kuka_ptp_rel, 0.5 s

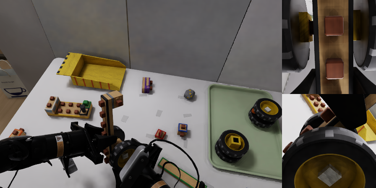R joints 75 109 -35 31 -53 -47, 194 84 128, 60 73 -33, 76 -39 52, 90. L joints -14 65 -12 65 -34 118, 223 136 165, 58 -67 -47, 60 74 -31, 31. Camera -20 -9 693, 61 14 -78, 22 -97 0

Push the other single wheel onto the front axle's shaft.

R: PTP_REL {A1 -0.47, A2 0.40, A3 -0.54, A4 -0.50, A5 0.21, A6 0.09}
R: GRIP(48.1)
L: PTP_REL {A1 -0.81, A2 -0.26, A3 0.20, A4 -0.79, A5 -0.07, A6 0.29}
L: GRIP(0.0)
